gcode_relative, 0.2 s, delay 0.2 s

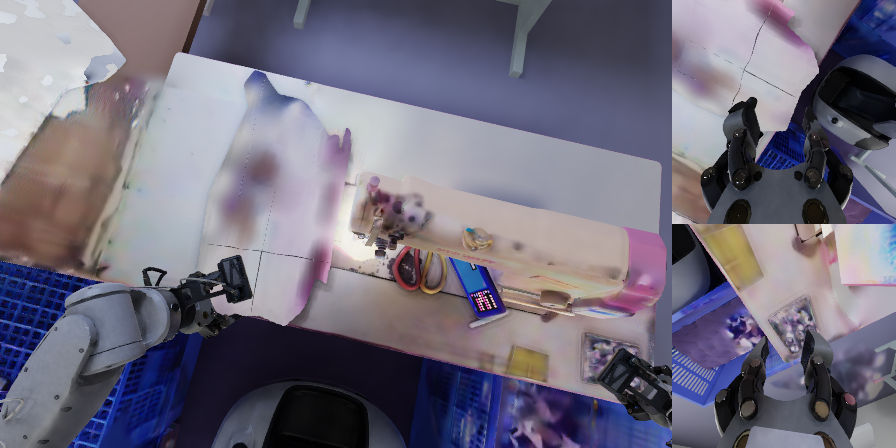R 335 -480 104, 26 15 -95, 89 -43 18, 47. L 313 250 126, 31 -42 -85, -84 -54 -4, 58. Camera 297 90 916, 24 1 -97, 22 -97 5

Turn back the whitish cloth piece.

T1 G91 G1 X-3.6 Y-7.1 Z-17.1 A-7.1 B4.9 C7.4 S20.8
T2 G91 G1 X-7.1 Y-17.6 Z-16.5 A3.0 B3.5 C-7.7 S36.0
